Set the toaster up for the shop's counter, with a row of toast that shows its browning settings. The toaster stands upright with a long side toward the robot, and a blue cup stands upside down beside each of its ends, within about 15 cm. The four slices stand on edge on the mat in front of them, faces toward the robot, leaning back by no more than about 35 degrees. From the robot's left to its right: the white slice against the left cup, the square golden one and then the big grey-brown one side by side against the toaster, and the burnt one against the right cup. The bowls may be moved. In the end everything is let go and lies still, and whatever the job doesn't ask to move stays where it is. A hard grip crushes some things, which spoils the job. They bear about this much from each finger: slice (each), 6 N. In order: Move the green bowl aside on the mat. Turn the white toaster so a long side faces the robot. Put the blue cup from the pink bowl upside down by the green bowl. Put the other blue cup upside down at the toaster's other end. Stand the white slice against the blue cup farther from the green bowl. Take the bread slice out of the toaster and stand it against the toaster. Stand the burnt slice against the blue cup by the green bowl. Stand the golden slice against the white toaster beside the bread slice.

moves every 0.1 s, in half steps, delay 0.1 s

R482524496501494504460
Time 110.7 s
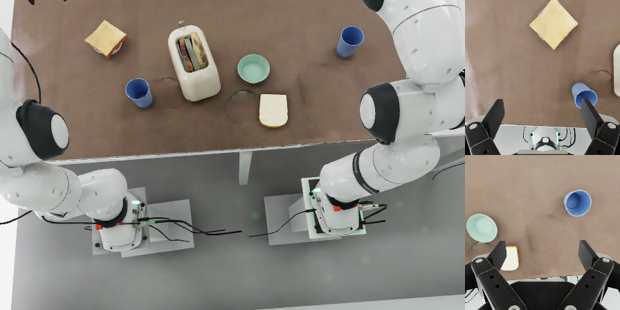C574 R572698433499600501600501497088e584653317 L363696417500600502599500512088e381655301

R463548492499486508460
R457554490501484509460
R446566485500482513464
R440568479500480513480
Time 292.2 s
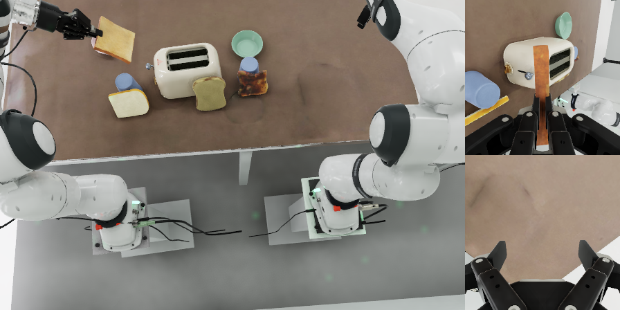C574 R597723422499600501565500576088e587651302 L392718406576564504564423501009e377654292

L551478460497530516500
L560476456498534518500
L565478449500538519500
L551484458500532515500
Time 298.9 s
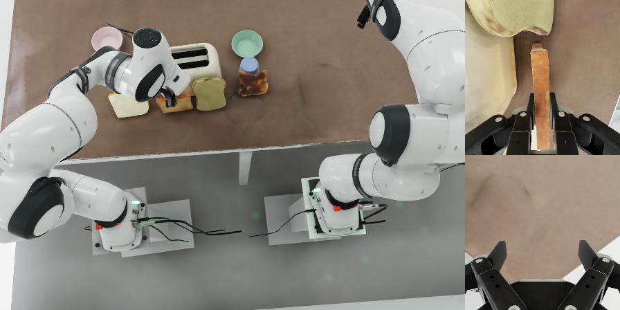C574 R597723422499600501565500576088e587651302 L439763373500600499515499401019e385654275

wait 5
L499496504
L498494508
L496490518
L496488526
L493488534
L494490538
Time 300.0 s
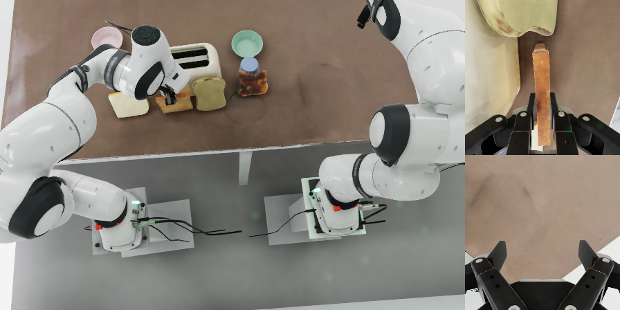C574 R597723422499600501565500576088e587651302 L439761374500600500515500401019e385654275

L495496536
L494502532
L497506524
L496508518
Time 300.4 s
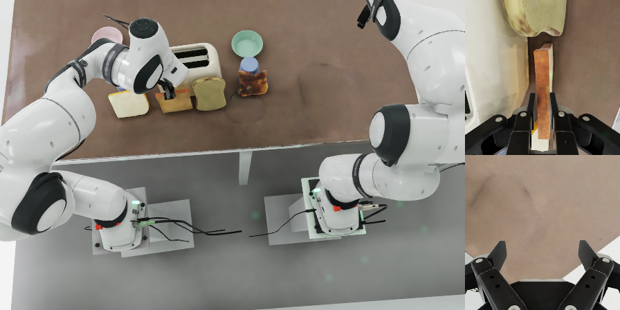C574 R597723422499600501565500576088e587651302 L439759378501600500515500401019e386654277

L496490511
L494470511
L479436514
L463408518
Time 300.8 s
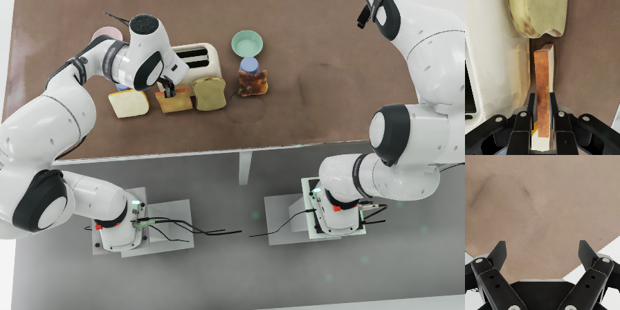C574 R597723422499600501565500576088e587651302 L439757379501600499515499401019e386654277

L424396522502500501540
L391396526504500501540
L381416523504500501540
L386436520504500501540
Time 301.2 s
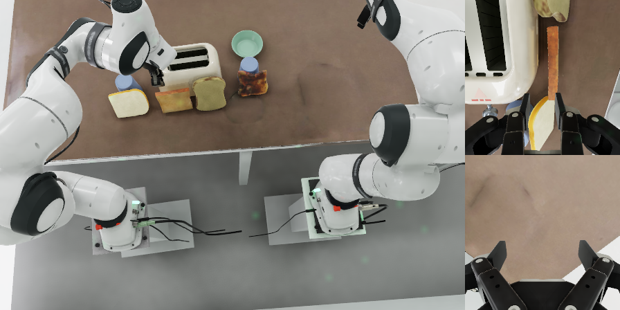C574 R597723422499600501565500576088e587651302 L430743382500600498515498401039e384654274

L398452516502500501540
L427468512502500501530
L429470513502500501517
L424470514501500503505
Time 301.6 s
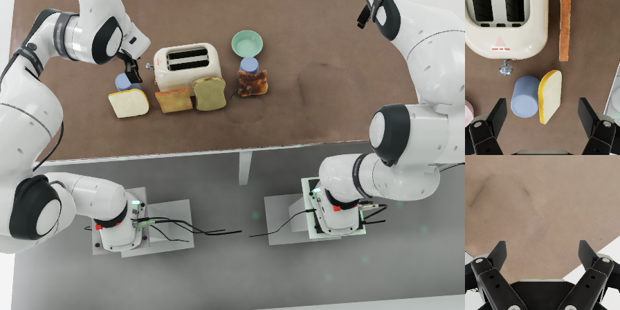C574 R597723422499600501565500576088e587651302 L416735385501600499515499401085e382655271

L413464516
L427470512
L424468514
L422470513
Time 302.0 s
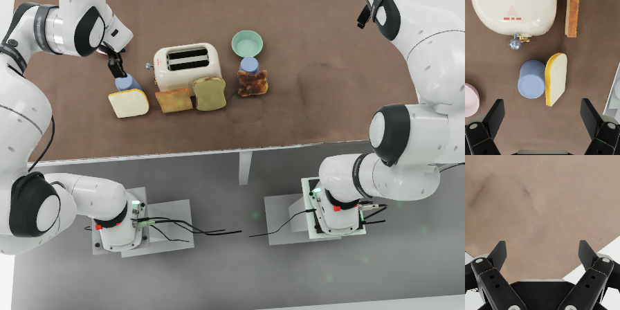C574 R597723422499600501565500576088e587651302 L405730387501600499515499401087e382655270

L420470514
L427472512
L436476511
L446482510
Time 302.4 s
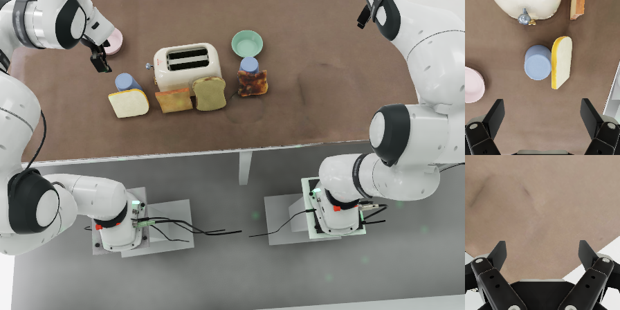C574 R597723422499600501565500576088e587651302 L395726389501600499515499401087e381655270

L455486509
L464490507
L468494507
L470496507
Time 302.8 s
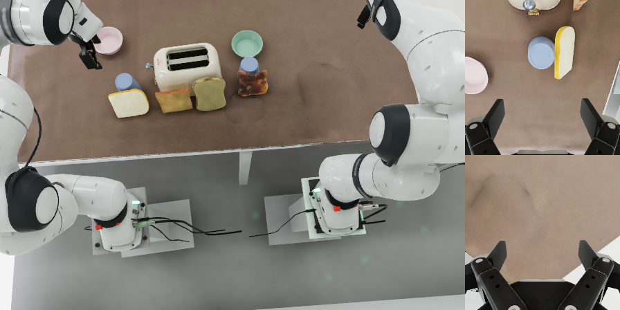C574 R597723422499600501565500576088e587651302 L389723390501600500515500401087e381655270

L472496508
L472498508
L472498510
L476500509
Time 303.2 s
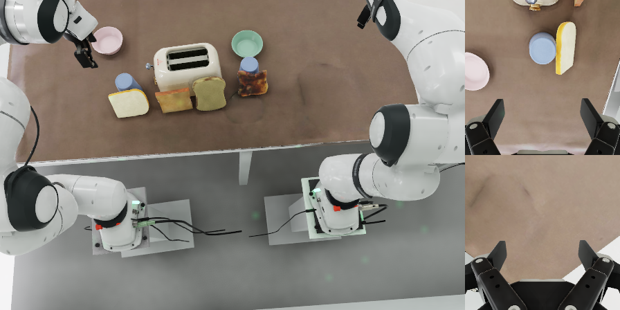C574 R597723422499600501565500576088e587651302 L386722390501600500515500401087e380655270

L482502509
L487504508
L489506507
L491506508
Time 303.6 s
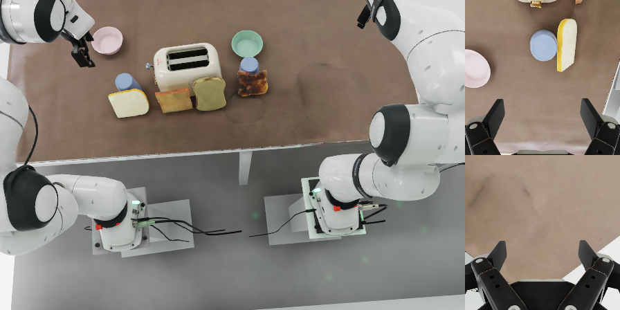C574 R597723422499600501565500576088e587651302 L385721391500600500515500401087e380655271

L496506507
L500504506
L503502503
L504500501
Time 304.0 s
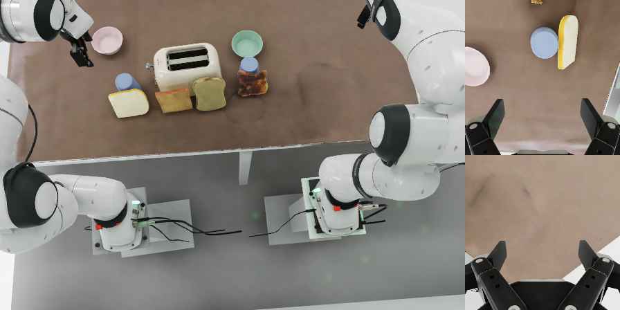C574 R597723422499600501565500576088e587651302 L383722391500600499515499401087e380655272

L504498499
hold
hold
hold
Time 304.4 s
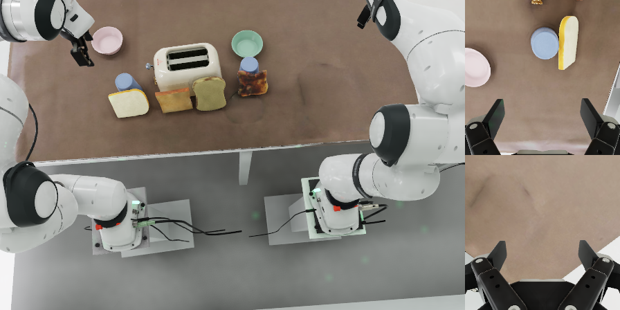C574 R597723422499600501565500576088e587651302 L384722392500600499514499401087e380654272

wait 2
L511504491500508500500
L523508486501518503500
L543518476500532506460
L558526464501542509460
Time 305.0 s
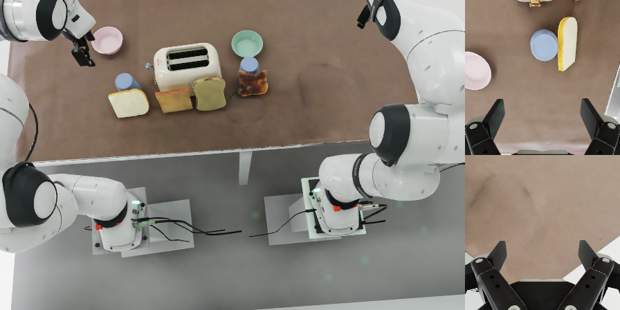C574 R597723422499600501565500576088e587651302 L386722392499600499510499400087e380654272

L566532456503550511460
L570534451505552512460
L568534450507554511460
L566534452507554511466
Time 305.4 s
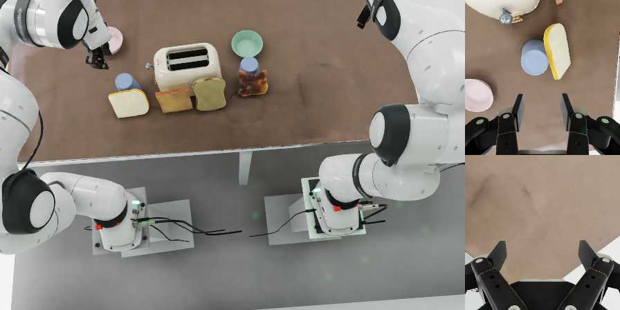C574 R597723422499600501565500576088e587651302 L396726387494600498486497401041e379655270

L565534454510554509476
L565536456510554509492
L565536456512554510500
L563538455512556510500
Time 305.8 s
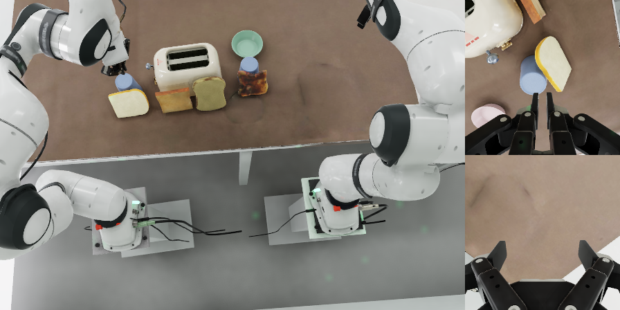C574 R597723422499600501565500576088e587651302 L407731382489599502460497408012e377656266

L563538455512556508500
L560538456512554508500
L558538456515554507500
L558540458515554507500
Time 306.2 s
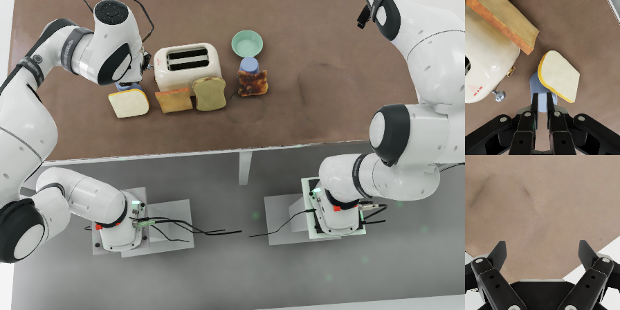C574 R597723422499600501565500576088e587651302 L417736376486599508436498423012e375657263

L558540458515554507500
L558542458515554507500
L557542459515554505500
L556544461515554505500
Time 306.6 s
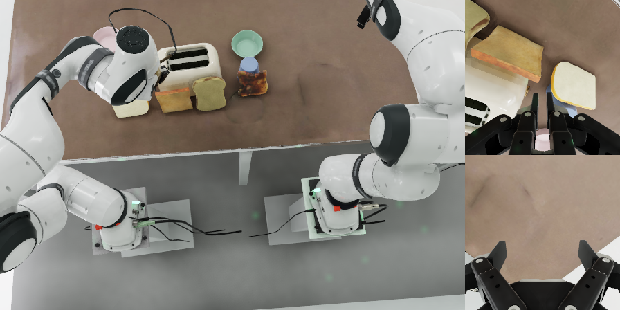C574 R597723422499600501565500576088e587651302 L428741371487598517418498443012e372658260

L552548462516554503500
L550550463516554503500
L542556467516552503500
L532560472514548502500
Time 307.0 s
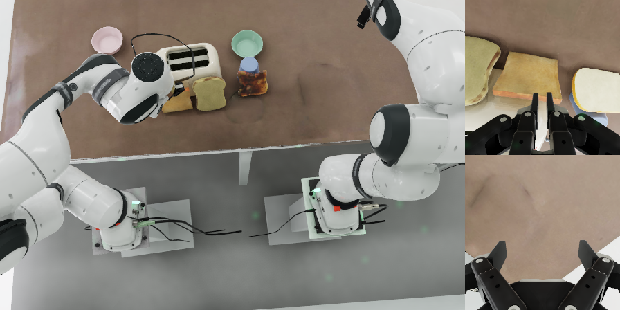C574 R597723422499600501565500576088e587651302 L438748367490596525405499468012e369659260

L514562488513534500500
L501562503509520499500
L491556514506510500500
L489552522
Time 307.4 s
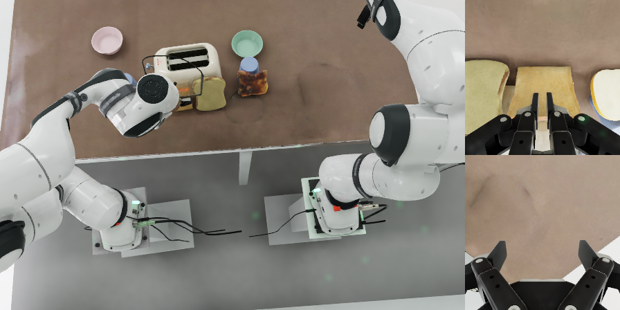C574 R597723422499600501565500576088e587651302 L442756365495595531401500485012e368659260

L488542530
L488534536
L489526541
L489518543
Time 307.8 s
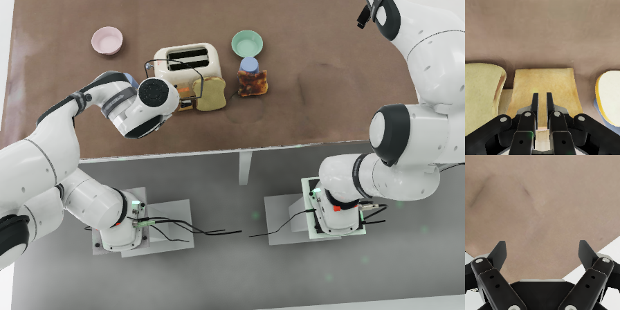C574 R597723422499600501565500576088e587651302 L441761367495595532401499487012e370658262

L490512543
L491506541
L493506536
L493506534
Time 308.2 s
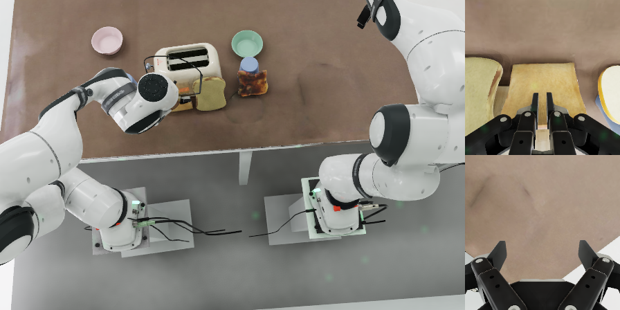C574 R597723422499600501565500576088e587651302 L440762371495595532401499487012e372657265

L493506534
L493506534
L492506533
L492508531
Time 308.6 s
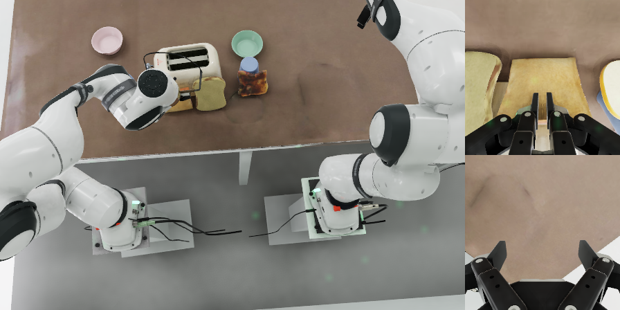C574 R597723422499600501565500576088e587651302 L440762373495595532401499487012e373656267

L493508527
L495508522
L495506517
L495506515
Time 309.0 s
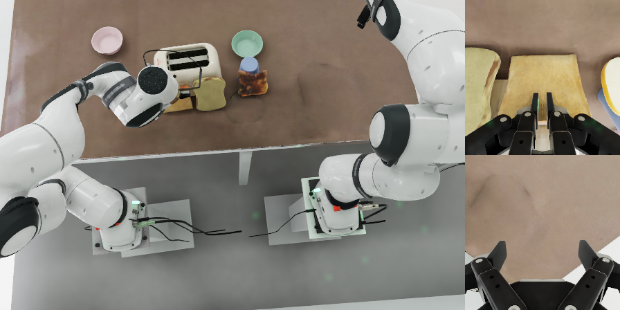C574 R597723422499600501565500576088e587651302 L440762375495595532401499487012e374656268

L493506515
L493506515
L494506513
L497506510
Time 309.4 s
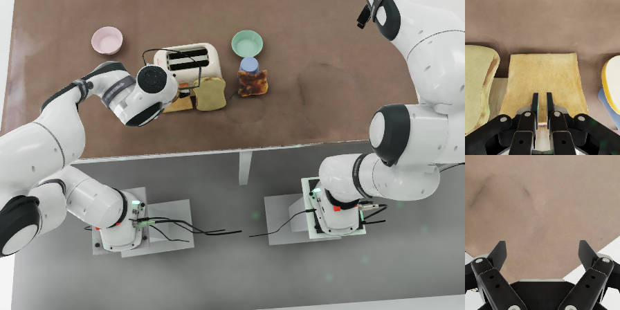C574 R597723422499600501565500576088e587651302 L439762376495595532401500486012e374656269

L501504504
hold
L503498499
L503496499
